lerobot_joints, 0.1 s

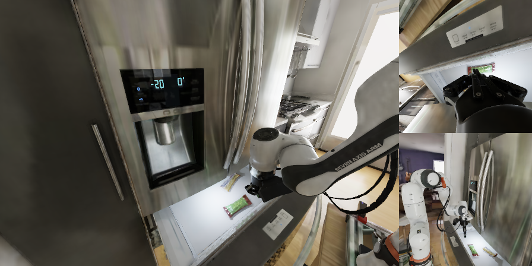R joints -10 -6 26 -151 -17 141 59, 407 71 6, 3 -25 -97, 50 84 -20, 0. Camera 265 549 514, 67 -61 -41, -68 -73 -3
{"j1.pos": -9.8, "j2.pos": -6.3, "j3.pos": 25.8, "j4.pos": -151.1, "j5.pos": -17.4, "j6.pos": 141.3, "j7.pos": 59.1, "grip.pos": 0}

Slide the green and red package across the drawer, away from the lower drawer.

{"j1.pos": -12.2, "j2.pos": 4.9, "j3.pos": 25.3, "j4.pos": -146.3, "j5.pos": -30.6, "j6.pos": 145.8, "j7.pos": 72.4, "grip.pos": 0}
